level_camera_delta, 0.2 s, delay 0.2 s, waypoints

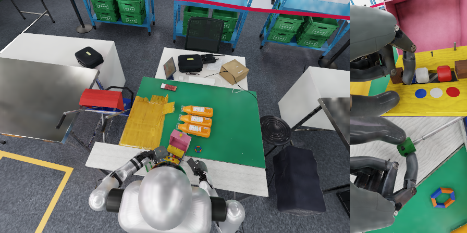R 168 1280 397, -54 74 39, 42 -16 89, 14, tips 21 110 108, 9 126 137, -4 97 79, -24 102 82, -45 98 76. L -32 1282 466, 39 91 14, -86 41 -30, 14, tips 6 -110 109, -3 -124 139, -11 -95 78, -31 -98 78, -52 -94 71. Camera 1341, 2 84 54, 100 -3 0

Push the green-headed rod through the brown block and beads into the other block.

R490500504500501501486t500499501i500501500r500500500 L500502498500500501499t500500500i500499500
